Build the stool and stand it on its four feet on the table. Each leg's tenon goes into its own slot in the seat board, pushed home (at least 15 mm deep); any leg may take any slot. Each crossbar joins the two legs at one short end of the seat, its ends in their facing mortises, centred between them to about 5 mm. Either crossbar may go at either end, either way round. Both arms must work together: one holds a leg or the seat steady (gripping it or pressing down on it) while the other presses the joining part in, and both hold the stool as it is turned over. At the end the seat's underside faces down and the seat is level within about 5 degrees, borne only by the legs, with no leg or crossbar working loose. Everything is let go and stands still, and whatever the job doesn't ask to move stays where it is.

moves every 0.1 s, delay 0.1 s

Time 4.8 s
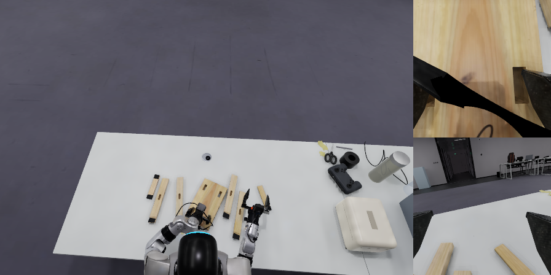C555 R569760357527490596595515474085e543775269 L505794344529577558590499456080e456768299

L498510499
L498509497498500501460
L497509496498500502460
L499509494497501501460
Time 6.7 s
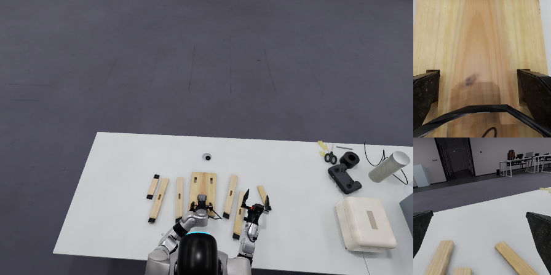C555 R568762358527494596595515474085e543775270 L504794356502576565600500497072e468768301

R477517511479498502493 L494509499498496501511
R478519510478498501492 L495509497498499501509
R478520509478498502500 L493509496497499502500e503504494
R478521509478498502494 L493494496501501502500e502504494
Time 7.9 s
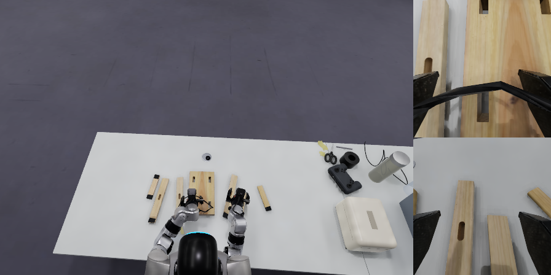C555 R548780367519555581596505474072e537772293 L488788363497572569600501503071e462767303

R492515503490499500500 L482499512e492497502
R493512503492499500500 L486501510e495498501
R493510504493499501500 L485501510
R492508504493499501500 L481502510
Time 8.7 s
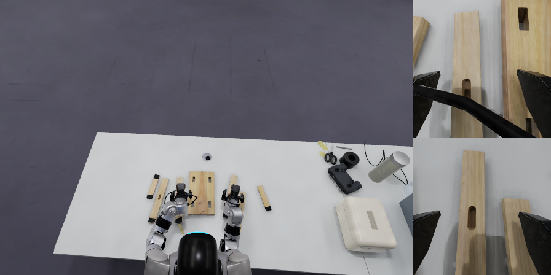C555 R544788368518569570597502474072e534769299 L478790369497572569600500504071e455765304

R495501503497499500500 L491499507
R495501504 L491498507
R495501503498499500500 L492498506501499500500
R495500503 L494498504
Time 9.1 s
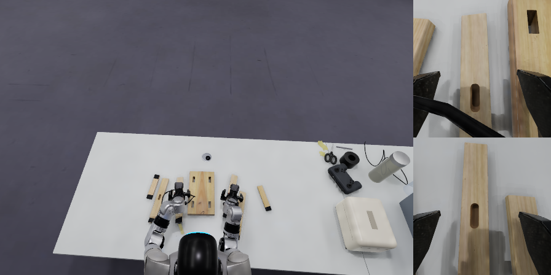C555 R543790368517572567597501474072e533768300 L475790370497572569600500504071e454764304

R497497504e504498503 L496498503
R497496503e504499503 L497497503
R495496504 L497497502
R494497503 L497497502
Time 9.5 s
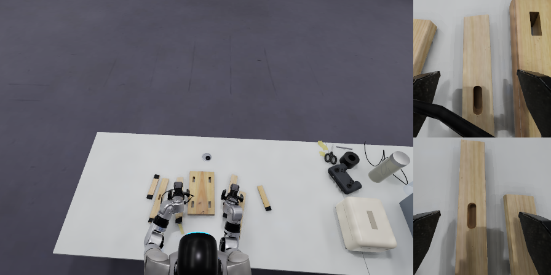C555 R543790368518572567596500473072e534768301 L475791370498572569600500504071e454764304

R497497503 L497497502
R498497502 L499498502
R499498501 L499498501
hold
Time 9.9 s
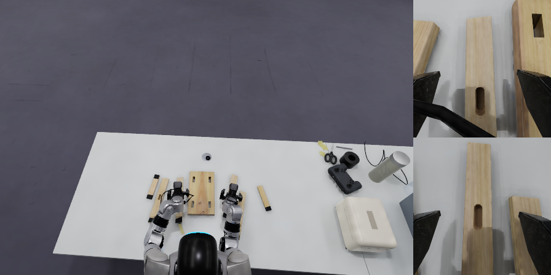C555 R542790369517572567597501475072e534768301 L474790371497572569600500505071e454764304

hold
hold
hold
R499508500500500500489 L501507500501500500488
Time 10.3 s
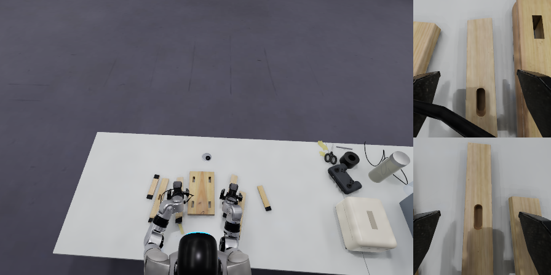C555 R542790369517572567597501475072e534768301 L474790371497572570600500505071e453764304

R498517501500499500489 L502515501501500500488
R498523500500499500492 L500522501501500501492
R499523500 L499525499
R500521501 L499524498
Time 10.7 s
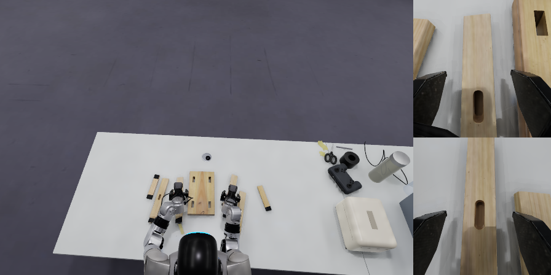C555 R541796369516572568597501476059e535769299 L475795371497571571600500504058e453765303

R502521500 L499523499
R502514499500500499460 L499516499499500500460
R501507499500500499460 L500510498499500500460
R502503499500500499460 L500506498499500500460
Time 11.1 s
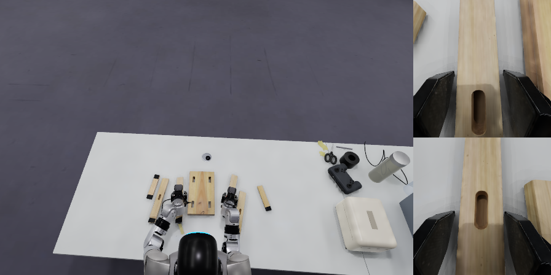C555 R541800369516571568597501476039e536770297 L475799372497570571600500504039e454766302

R502503499499501500468 L500505498499499500468
R502503499499501500467 L499505498499499501467
R502503498499501500467 L499505497498499500467
R502502498 L500505497
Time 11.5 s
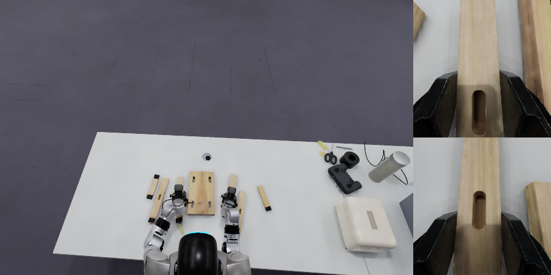C555 R541800370516571568597501476034e536770297 L475799372497570571600500504034e454766302

R502502498 L500505497
R501483498 L500491497
R500464498 L500478497
R499467500e497493512 L500479498e500497504
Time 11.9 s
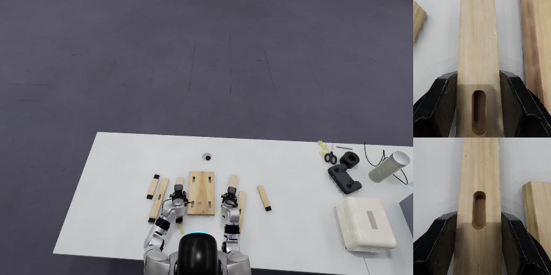C555 R542797369518573566597499475034e535769298 L474798370496572569600501505034e454766302

R483471503502496501490 L502473503502501498490
R484485502501495501490e497497505 L502479504503501498490e499497504
R489488503502497501490e500498504 L503484504503501498490e499497503
R496493503e505499501 L502490503e499498502
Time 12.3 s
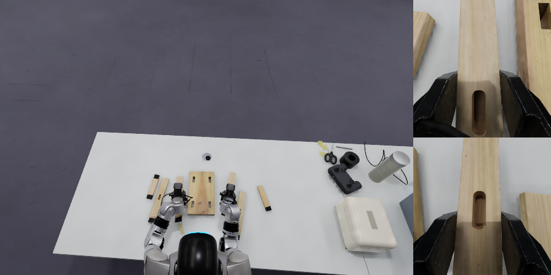C555 R539791369515573567597500478034e534768301 L475794370497572569600500504034e454765303

R496494504e505500501 L501491504e499498502
R481487504502495500490 L502481505503501497490
R482488503502495500490e496497505 L502481505503501497490e500496505
R488491502501497500490e499498503 L501486503e500498503
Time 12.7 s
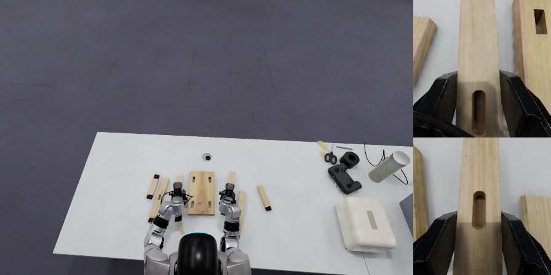C555 R536789369514573567598500479034e534767301 L475791371498572570600499504034e454764304

R482494503502495500490 L501490502502501497490
R483495503502496501490e498498502 L503491502502501497490e499498502
R487496503501497501490e501499502 L503493502e499498502
R479496504501495501490 L502492503501501496490
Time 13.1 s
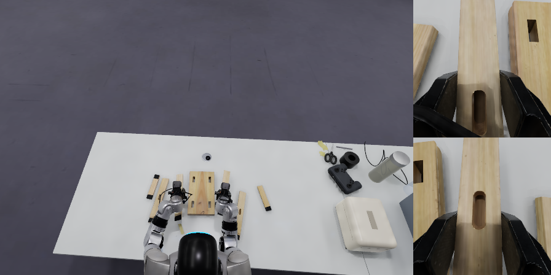C555 R532788369512572568599500483034e533767302 L475789371500571570600496504034e453764304

R481496503501496500490e499498503 L502492503501500496490e499498502
R471496503501494500490 L502489504502501494490
R478496503501495501490e497498503 L502491503502501496490e499498501
R484496503501496501490 L502492503502501497490
